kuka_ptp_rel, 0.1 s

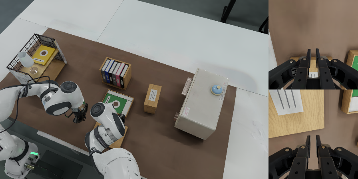R joints 14 -17 32 -146 -8 129 -34, 323 -132 95, 17 -19 -97, 98 -6 18, 13. L joints -23 -18 -26 -144 -11 126 -128, 294 107 93, -4 0 -100, 100 1 -4, 14. Camera 5 -341 1189, 46 19 -87, 38 -93 0

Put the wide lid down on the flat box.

R: PTP_REL {A1 0.75, A2 -0.49, A3 -1.75, A4 -1.35, A5 1.85, A6 0.84, A7 -2.75}
R: GRIP(13.5)
L: PTP_REL {A1 0.09, A2 1.30, A3 -1.17, A4 0.23, A5 0.95, A6 1.21, A7 -1.83}
L: GRIP(14.3)
